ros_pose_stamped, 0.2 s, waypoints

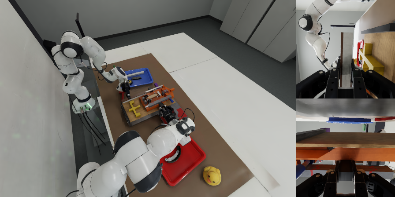R 586 -62 123, -2 100 1, -100 -2 -2, 25. L 368 93 150, -10 -99 2, -3 -2 -100, 21. Camera 245 -528 951, 26 55 -79, 90 -43 0
right_pose: {position: {x: 0.5860, y: -0.0622, z: 0.1230}, orientation: {x: -0.507, y: 0.489, z: 0.502, w: 0.501}}
right_gripper: {position: 0.0254}
left_pose: {position: {x: 0.3677, y: 0.0934, z: 0.1500}, orientation: {x: -0.027, y: -0.700, z: 0.712, w: 0.045}}
left_gripper: {position: 0.0209}

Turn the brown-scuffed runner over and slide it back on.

right_pose: {position: {x: 0.5855, y: -0.0620, z: 0.1171}, orientation: {x: -0.500, y: 0.501, z: 0.503, w: 0.495}}
right_gripper: {position: 0.0000}
left_pose: {position: {x: 0.3211, y: 0.0890, z: 0.1523}, orientation: {x: -0.027, y: -0.706, z: 0.707, w: 0.025}}
left_gripper: {position: 0.0002}
